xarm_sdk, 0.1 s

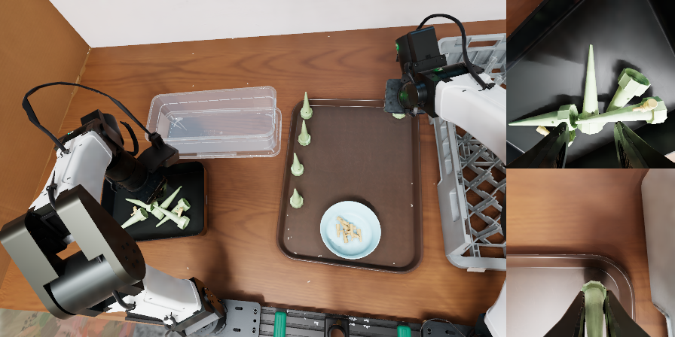R 484 -139 80, 50 -2 -87, -4 -100 0, 13. L 247 406 84, 0 0 -100, -47 -88 0, 32. Camera 40 24 754, 37 22 -91, 10 -98 -19
right.set_servo_cartesian([483.7, -139.4, 80.2, -179.7, -29.8, -2.5])
right.set_gripper_position(122)
left.set_servo_cartesian([247.3, 405.5, 83.8, -180.0, 0.0, -27.8])
left.set_gripper_position(294)

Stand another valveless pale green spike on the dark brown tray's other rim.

right.set_servo_cartesian([476.6, -140.2, 58.6, -179.9, -29.2, -2.8])
right.set_gripper_position(67)
left.set_servo_cartesian([242.1, 410.4, 56.6, -180.0, 0.6, -28.4])
left.set_gripper_position(297)
